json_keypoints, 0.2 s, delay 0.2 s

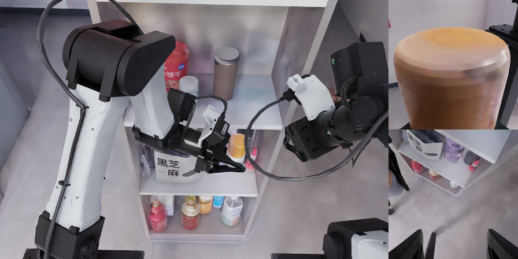R 221 -173 -176, 50 17 -85, 48 -87 10, 55. L 230 -75 -271, -34 -94 -11, -94 34 0, 34. Camera -156 36 283, 65 -1 -76, 1 -100 2
{"right": {"points": [161.7, -194.1, -73.9, 203.5, -140.7, -179.8, 239.4, -206.0, -172.0]}, "left": {"points": [270.7, 37.5, -258.5, 205.1, -65.7, -271.3, 255.9, -83.9, -271.3]}}

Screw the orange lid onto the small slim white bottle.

{"right": {"points": [170.2, -214.5, -63.2, 219.3, -156.0, -163.0, 250.7, -223.5, -159.3]}, "left": {"points": [312.3, 43.4, -237.6, 287.1, -74.8, -250.5, 326.5, -76.6, -250.9]}}
